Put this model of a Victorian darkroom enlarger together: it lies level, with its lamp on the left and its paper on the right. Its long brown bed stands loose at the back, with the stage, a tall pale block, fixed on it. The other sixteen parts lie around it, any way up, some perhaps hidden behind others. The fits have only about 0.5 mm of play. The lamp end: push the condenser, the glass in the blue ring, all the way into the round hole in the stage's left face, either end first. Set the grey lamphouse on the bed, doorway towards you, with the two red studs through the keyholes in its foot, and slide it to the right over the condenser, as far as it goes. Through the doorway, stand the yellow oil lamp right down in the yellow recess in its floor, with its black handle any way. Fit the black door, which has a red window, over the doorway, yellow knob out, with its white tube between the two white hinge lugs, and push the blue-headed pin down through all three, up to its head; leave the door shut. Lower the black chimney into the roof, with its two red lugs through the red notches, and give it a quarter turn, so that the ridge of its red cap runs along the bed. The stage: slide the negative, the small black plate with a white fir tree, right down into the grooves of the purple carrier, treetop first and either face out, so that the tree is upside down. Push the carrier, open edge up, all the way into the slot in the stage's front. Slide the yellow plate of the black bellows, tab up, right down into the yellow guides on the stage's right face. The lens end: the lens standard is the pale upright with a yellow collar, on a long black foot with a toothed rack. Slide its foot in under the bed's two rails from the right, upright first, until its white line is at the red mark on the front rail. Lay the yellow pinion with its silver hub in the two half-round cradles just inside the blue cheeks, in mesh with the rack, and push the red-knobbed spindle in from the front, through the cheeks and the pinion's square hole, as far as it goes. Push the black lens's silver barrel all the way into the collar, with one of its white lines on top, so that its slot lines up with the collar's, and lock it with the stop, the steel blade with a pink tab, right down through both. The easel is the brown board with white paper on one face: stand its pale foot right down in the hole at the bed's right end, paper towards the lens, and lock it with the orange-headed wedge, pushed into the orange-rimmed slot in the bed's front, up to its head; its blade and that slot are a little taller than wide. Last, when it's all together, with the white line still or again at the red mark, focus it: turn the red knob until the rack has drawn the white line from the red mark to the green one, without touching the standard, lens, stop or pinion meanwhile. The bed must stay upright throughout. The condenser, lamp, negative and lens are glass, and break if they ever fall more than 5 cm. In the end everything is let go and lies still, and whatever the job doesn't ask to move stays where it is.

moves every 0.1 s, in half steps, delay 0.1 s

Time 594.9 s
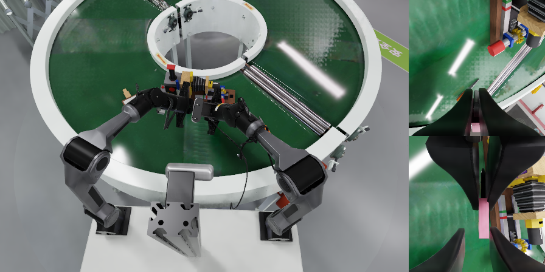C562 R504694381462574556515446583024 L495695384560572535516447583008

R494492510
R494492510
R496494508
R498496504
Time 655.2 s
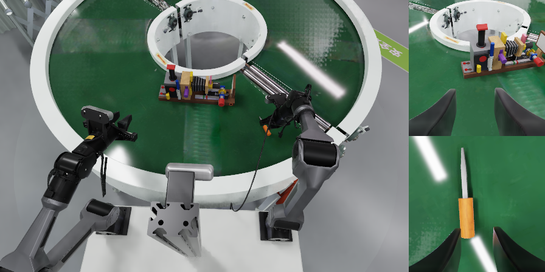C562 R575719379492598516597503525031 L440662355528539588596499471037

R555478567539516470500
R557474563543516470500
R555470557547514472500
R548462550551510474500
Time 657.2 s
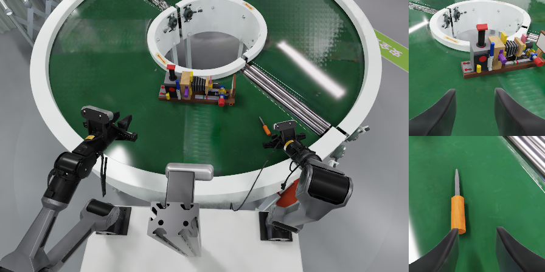C562 R577721371489564576597491522035 L440662355528539588596499471037

R466492502509488518500
R472498507509488516500
R479502513509490516500
R483504515509490516500
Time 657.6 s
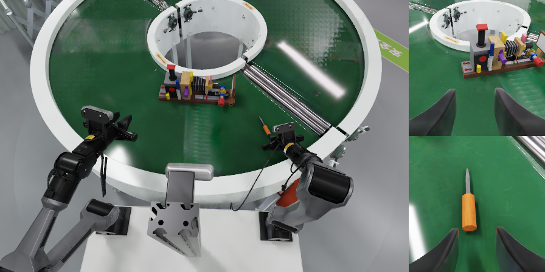C562 R575722370483563576597495525035 L440662355528539588596499471037

R483500515509490512500
R483492515508492510500
R481488515510492510500
R481484515510492510500
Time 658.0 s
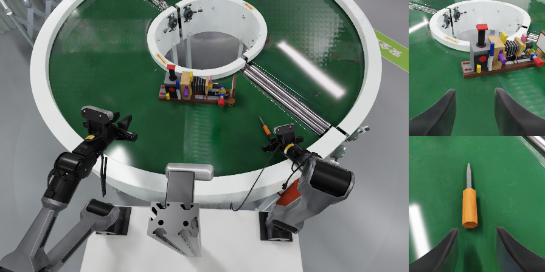C562 R575724370481563575597498526035 L440662355528539588596499471037

R483484515510492510500
R483484515510494510500
R481484515510494510500
R485484513508494506500
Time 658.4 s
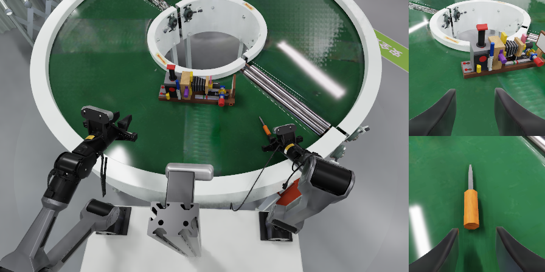C562 R574724370479562576596499527035 L440662355528539588596499471037

R490488510506496504500
R494492508
R494496504
R496498502
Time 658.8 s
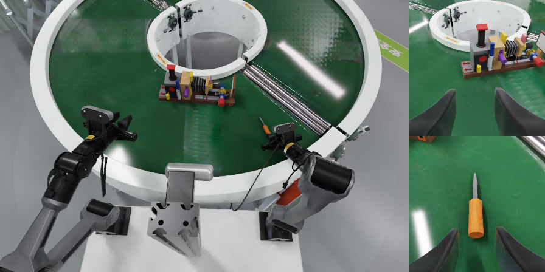C562 R573723372477559577596500529035 L440662355528539588596499471037

hold
hold
R497504512
R491508526
R490514535502500498500
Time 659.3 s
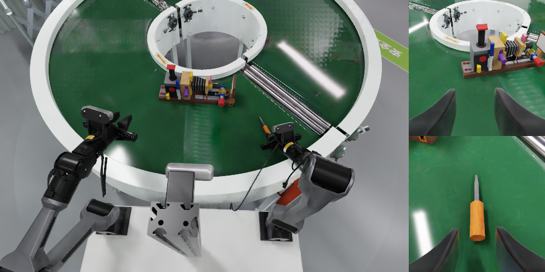C562 R572723373476559577596501529035 L440662355528539588596499471037

R492520536
R497516522
R497512518
R497510518
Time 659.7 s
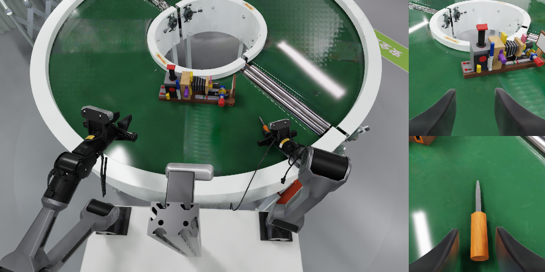C562 R570726378476559577596500529035 L440662355528539588596499471037

R499506514
R498500508
R498494502
R498492502
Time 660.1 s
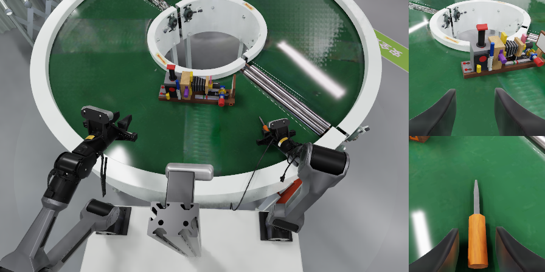C562 R570728379477559577596500529035 L440662355528539588596499471037

R500494502
R500494500
R500494500
R500494500
R500494500502500500464
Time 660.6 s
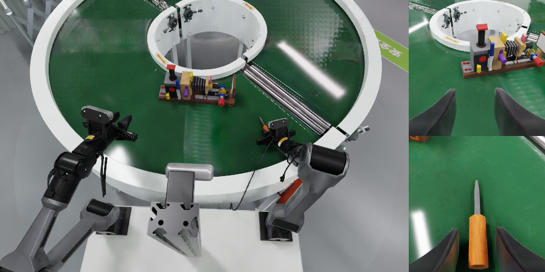C562 R570728380477559577596500529035 L440662355528539588596499471037

R500494500502500500464
R500496500502500500480
R500498500500500500485
R500498500500500502485
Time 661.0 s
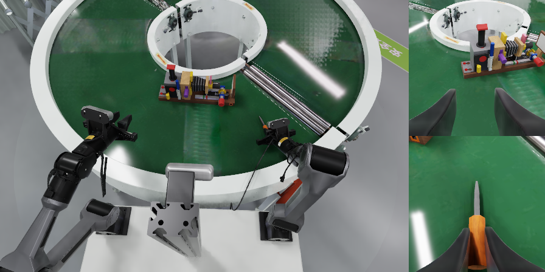C562 R570727380477559578596499529015 L440662355528539588596499471037

R500500500500500502485
R498492498
R498482498
R498474498
R500472498
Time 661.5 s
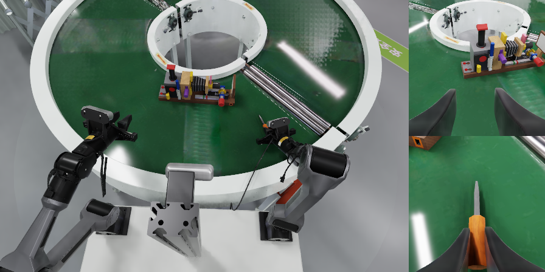C562 R569725380476557578595500530015 L440662355528539588596499471037

R504484500
R504494500
R506502500
R506504500
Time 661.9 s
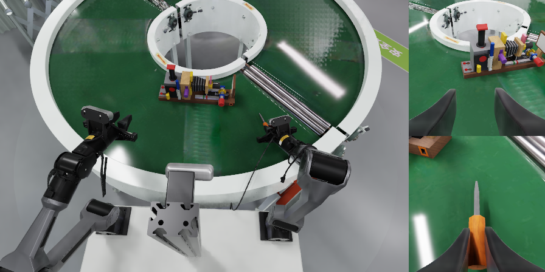C562 R569722380475557578595500530015 L440662355528539588596499471037

R506504502
R506504502
R506504502
R502504500
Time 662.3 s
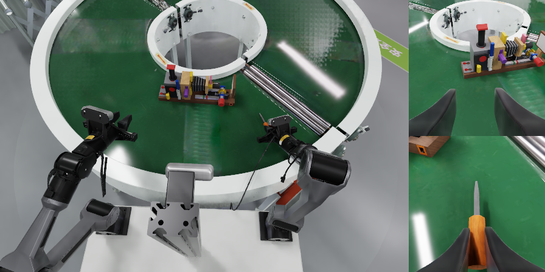C562 R569722380476558578595500530015 L440662355528539588596499471037

R502502500
hold
R498488510
R495474520502502504490
R486458537510510510490
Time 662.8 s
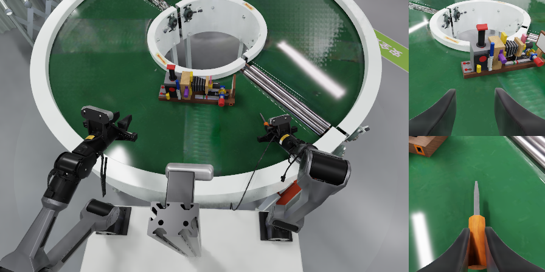C562 R570721380476558578596500529015 L440662355528539588596499471037

R474450547517514515490
R460450552521522519490
R450454552523526521490
R446470541521528519490
